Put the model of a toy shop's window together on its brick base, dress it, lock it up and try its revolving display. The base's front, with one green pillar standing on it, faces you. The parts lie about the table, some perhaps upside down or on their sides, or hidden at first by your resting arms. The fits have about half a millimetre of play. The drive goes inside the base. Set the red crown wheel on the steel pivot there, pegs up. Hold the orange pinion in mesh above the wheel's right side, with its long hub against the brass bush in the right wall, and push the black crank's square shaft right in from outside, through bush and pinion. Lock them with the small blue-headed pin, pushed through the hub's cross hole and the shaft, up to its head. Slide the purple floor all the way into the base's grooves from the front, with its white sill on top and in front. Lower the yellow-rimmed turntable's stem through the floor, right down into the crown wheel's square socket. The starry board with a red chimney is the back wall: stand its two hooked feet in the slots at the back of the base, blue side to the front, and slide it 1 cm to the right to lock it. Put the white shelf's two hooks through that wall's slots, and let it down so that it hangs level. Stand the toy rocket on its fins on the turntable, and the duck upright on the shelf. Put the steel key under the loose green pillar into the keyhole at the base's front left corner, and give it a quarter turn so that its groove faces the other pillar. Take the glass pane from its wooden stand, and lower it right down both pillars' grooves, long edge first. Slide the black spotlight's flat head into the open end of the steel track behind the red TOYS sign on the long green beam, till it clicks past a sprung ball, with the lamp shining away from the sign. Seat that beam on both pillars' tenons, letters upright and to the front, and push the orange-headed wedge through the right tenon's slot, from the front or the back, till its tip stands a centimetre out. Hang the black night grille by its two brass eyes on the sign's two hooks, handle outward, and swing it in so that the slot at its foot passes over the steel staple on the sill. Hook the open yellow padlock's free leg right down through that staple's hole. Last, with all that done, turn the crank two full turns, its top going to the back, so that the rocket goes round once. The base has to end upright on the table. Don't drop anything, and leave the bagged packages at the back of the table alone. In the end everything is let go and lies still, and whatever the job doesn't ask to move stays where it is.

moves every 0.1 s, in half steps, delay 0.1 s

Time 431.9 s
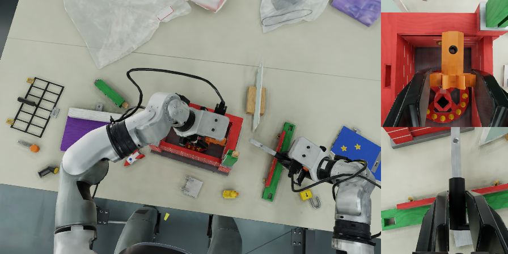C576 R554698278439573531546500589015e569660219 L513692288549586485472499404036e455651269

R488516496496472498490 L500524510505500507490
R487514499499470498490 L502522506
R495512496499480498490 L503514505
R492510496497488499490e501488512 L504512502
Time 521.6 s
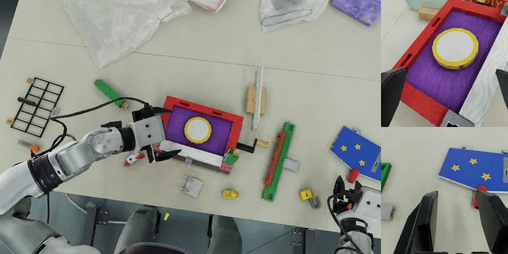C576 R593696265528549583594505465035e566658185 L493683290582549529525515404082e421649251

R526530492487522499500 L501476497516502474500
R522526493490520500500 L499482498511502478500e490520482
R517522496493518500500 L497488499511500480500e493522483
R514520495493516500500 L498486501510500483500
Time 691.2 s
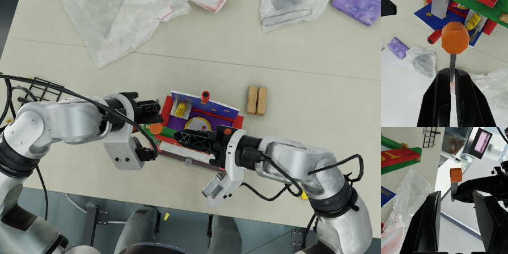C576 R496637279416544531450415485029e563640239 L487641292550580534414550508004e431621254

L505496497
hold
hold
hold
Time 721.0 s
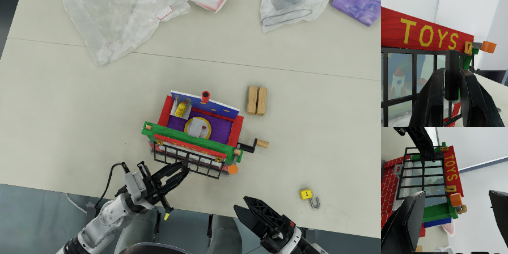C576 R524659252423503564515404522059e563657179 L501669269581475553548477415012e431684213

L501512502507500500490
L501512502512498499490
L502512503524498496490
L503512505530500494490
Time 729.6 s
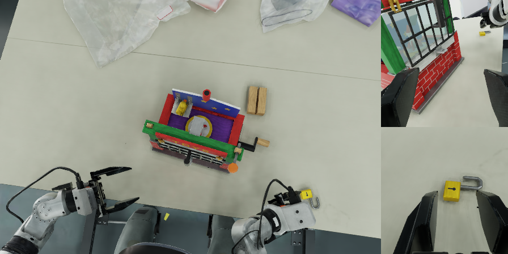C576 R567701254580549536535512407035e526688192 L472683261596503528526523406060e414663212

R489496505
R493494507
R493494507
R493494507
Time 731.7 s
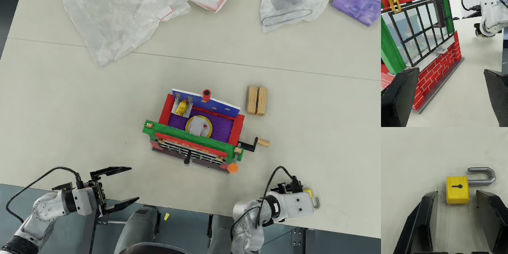C576 R571710257583550525522512403035e525690201 L472683261596503528526523406060e414663212

hold
R502500503500500500465
R503500501500500500465
R503500501500500500478
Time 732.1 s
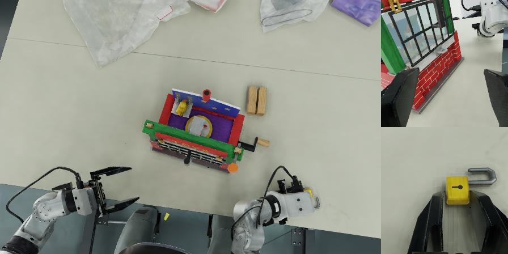C576 R572710258583550525522512403021e525690201 L472683261596503528526523406060e414663212

R500500500500500500480
R500500500500500500480
R500500500500500500480
R500470500
R500440500
R500446500e494502519
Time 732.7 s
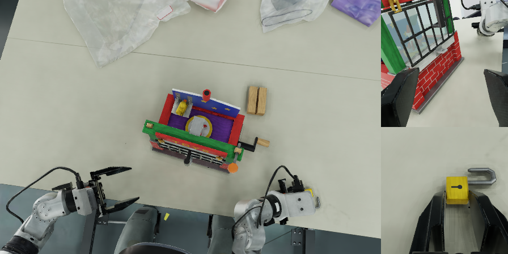C576 R572707258583550525522513403020e525690201 L472683261596503528526523406060e414663212

R499474498e488500511
R501496497
R503494501
hold
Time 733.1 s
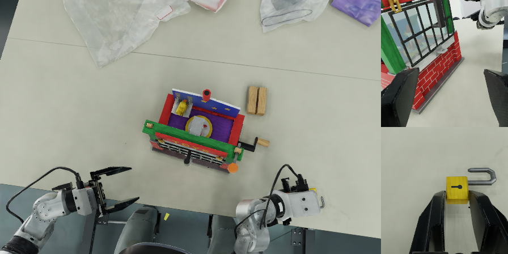C576 R572703258583550525522513403020e524691203 L472683261596503528526523406060e414663212

hold
hold
hold
hold
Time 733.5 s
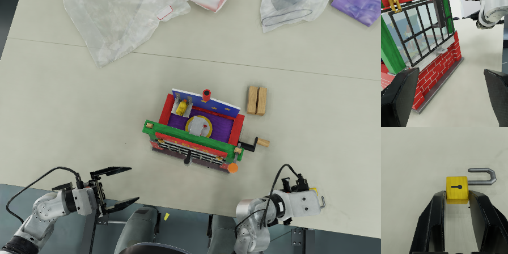C576 R572702258583549525522512403020e525690201 L472683261596503528526523406060e414663212

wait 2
R502492492499490488490
R503484486496480476490
R500476486497470468490
R494470492499468467490
R488470493499468467490
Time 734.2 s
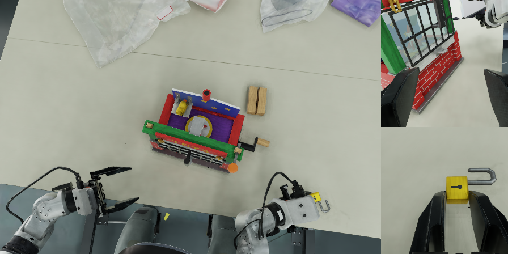C576 R573700254586537535536504407020e527689194 L472683261596503528526523406060e414663212

R485472496499468467490
R482474495500468464490
R479474495500470464490
R475476495498470465490
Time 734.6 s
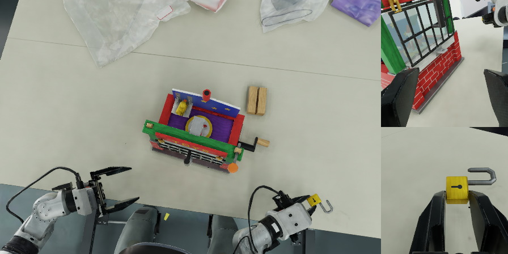C576 R570695253584520551553493415020e531684184 L472683261596503528526523406060e414663212

R473480496498470465490
R471482496498468465490
R467484498498468465490
R463484499496470466490
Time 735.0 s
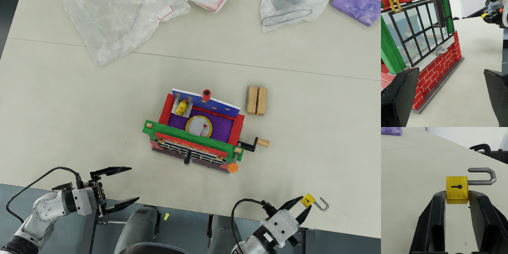C576 R565692253575505566565479427020e535680178 L472683261596503528526523406060e414663212

R461486500495470465490
R458488499495470465490
R457490498495468465490
R454492500495470465490
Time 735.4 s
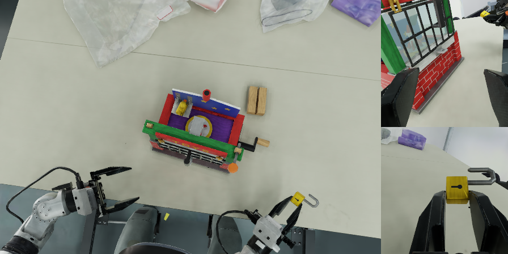C576 R560690253564494577571466438020e538677175 L472683261596503528526523406060e414663212

R452492501495470465490
R451494502495470465490
R451496502492470464490
R449498503492470464490
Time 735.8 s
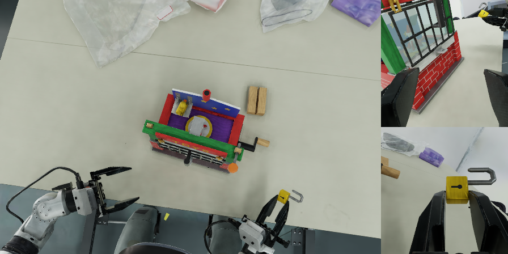C576 R551688255546483587572450452020e541675174 L472683261596503528526523406060e414663212

R449500503492470464490
R447504505492470464490
R447504507492470464490
R448504509492470464490
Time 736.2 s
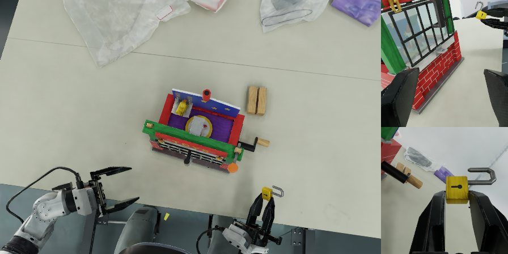C576 R541686257523477595566432468020e545673175 L472683261596503528526523406060e414663212

R448506509492470464490
R448506509492472464490e509498503
R446506510492472464490e509498506
R449506513492472464490
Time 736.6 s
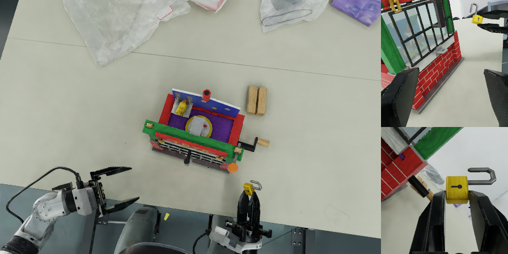C576 R532686259501478598554418481020e548673177 L472683261596503528526523406060e414663212

R450506515492470464490
R451508514492470464490
R453508513492472464490
R454508514493472466490
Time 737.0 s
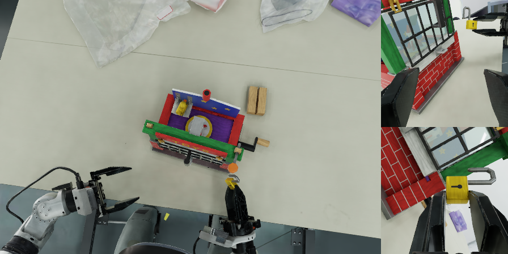C576 R523687262479483596538408492020e551674180 L472683261596503528526523406060e414663212

R455510516493472466490
R458510517492472464490
R461512517492472464490
R464512518491472465490
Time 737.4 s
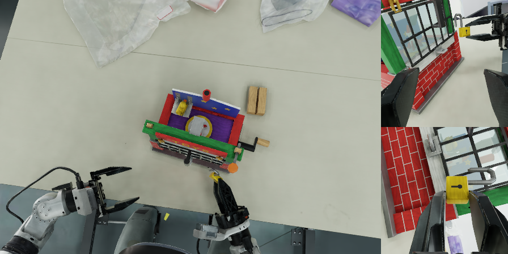C576 R515687266459492591518402500020e555675185 L472683261596503528526523406060e414663212

R468512517492474467490
R477510509494480477490
R483510507495484482490
R486510507495484482490
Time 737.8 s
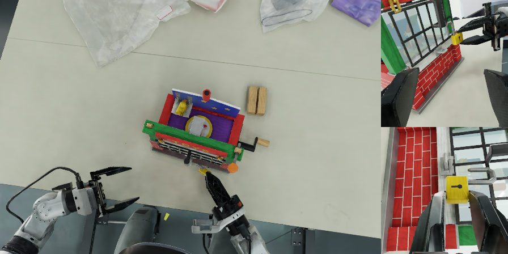C576 R510688269448501585504400503020e558675191 L472683261596503528526523406060e414663212

R488508511495486482490
R491508511497490488490
R496510512495494493490
R499512513497496495490
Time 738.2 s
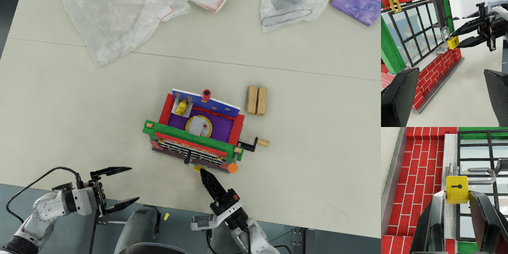C576 R507689271441507580494400504020e559675195 L472683261596503528526523406060e414663212

R500512514
R502510511
R505506507
R507504503
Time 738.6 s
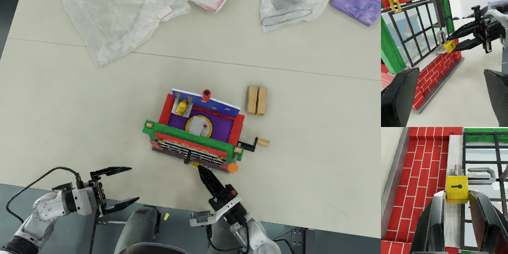C576 R507691272440509579492400505020e559676197 L472683261596503528526523406060e414663212

R504502502
R506502501
R506502501
R507500503
R507500503
